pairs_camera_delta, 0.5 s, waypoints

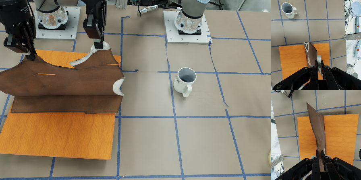R -291 -101 551, -7 64 76, 2 -76 64, 11. L -92 -121 504, -4 70 72, -8 71 -70, 11. Camera 799, 7 -49 -87

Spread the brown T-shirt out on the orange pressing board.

R: position x=+8 y=+3 z=-2 rotation rx=+0.4 ry=+0.3 rz=-0.1 grip=-11 | L: position x=+9 y=+4 z=-2 rotation rx=+0.0 ry=-0.1 rz=+0.1 grip=-11
